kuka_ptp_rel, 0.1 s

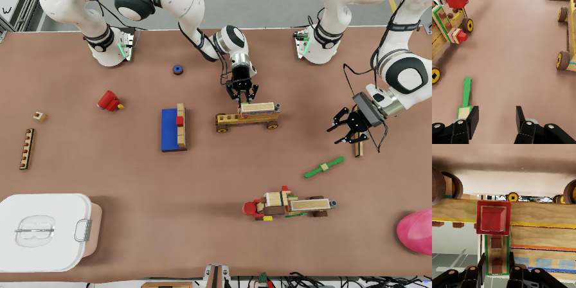R joints 64 58 23 -90 -114 84 -40, 354 127 123, 100 5 -1, -5 100 -6, 32. L joints -7 7 13 -142 -73 137 140, 498 465 125, 27 -62 -74, -94 -32 -7, 52. Camera 830 28 933, -35 -2 -94, 0 100 -2

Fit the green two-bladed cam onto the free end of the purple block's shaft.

R: GRIP(0.0)
L: PTP_REL {A1 1.69, A2 2.35, A3 0.30, A4 1.83, A5 -0.90, A6 -2.70, A7 1.48}
L: GRIP(51.2)
